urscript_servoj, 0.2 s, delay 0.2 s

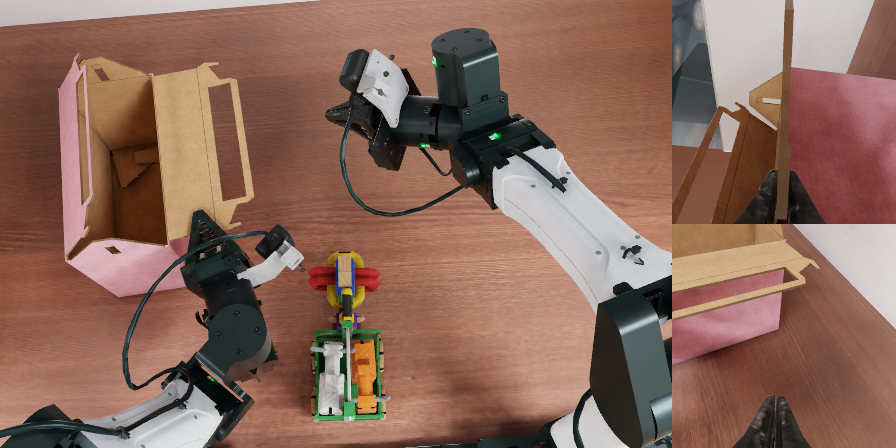R joints 17 100 70 -4 -43 -28, 414 4 229, 37 83 -41, 92 -38 5, 0. L joints -42 79 11 65 -60 81, 303 173 193, 95 31 -4, 0 -11 -99, 2. Camera 38 20 909, 33 -1 -94, -7 -100 -1
servoj([0.2885, 1.7386, 1.2218, -0.0709, -0.7573, -0.4869]) # right
rq_move(255) # right
servoj([-0.7348, 1.3807, 0.1920, 1.1355, -1.0503, 1.4185]) # left
rq_move(248) # left

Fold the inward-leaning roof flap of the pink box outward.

servoj([0.4681, 1.7462, 1.3201, 0.0161, -0.6414, -0.2599]) # right
servoj([-0.7469, 1.3557, 0.1922, 1.1152, -1.0269, 1.4050]) # left
rq_move(255) # left
